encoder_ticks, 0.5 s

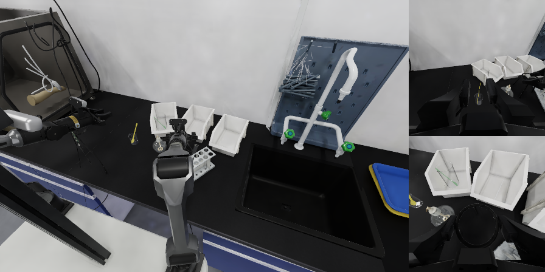R joints 24 107 -70 3 12 0, 457 -89 116, 67 31 -67, 41 -91 -1, 78. L joints -11 65 -38 1 -7 -2, 358 225 265, 95 -18 -25, -19 -98 -1, 29. Camera -136 -410 746, 70 23 -68, 32 -95 0
2324,3269,1248,2077,2181,2044,78,1924,2790,1613,2062,1970,2027,29

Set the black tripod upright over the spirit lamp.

2337,3214,1008,2066,2450,2059,37,1925,2825,1606,2040,1967,2042,30
